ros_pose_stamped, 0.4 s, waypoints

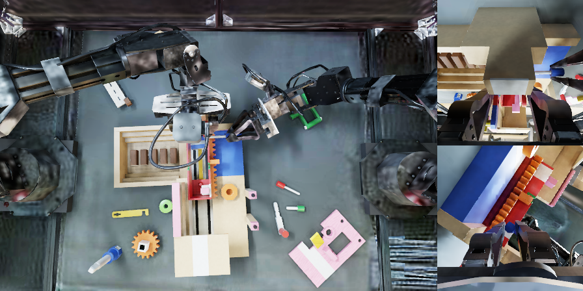R 103 -34 85, -42 88 -24, -54 -3 84, 13. L 94 52 120, -55 -1 -84, 5 -100 -2, 44. Camera 0 1 699, 12 0 -99, 1 -100 0
right_pose: {position: {x: 0.1025, y: -0.0342, z: 0.0851}, orientation: {x: -0.365, y: 0.697, z: 0.617, w: 0.023}}
right_gripper: {position: 0.0132}
left_pose: {position: {x: 0.0945, y: 0.0517, z: 0.1203}, orientation: {x: -0.958, y: -0.026, z: 0.286, w: 0.002}}
left_gripper: {position: 0.0440}

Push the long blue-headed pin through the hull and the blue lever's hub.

right_pose: {position: {x: 0.1021, y: -0.0312, z: 0.0858}, orientation: {x: -0.365, y: 0.698, z: 0.616, w: 0.021}}
right_gripper: {position: 0.0000}
left_pose: {position: {x: 0.0945, y: 0.0516, z: 0.1202}, orientation: {x: -0.958, y: -0.026, z: 0.285, w: 0.003}}
left_gripper: {position: 0.0338}
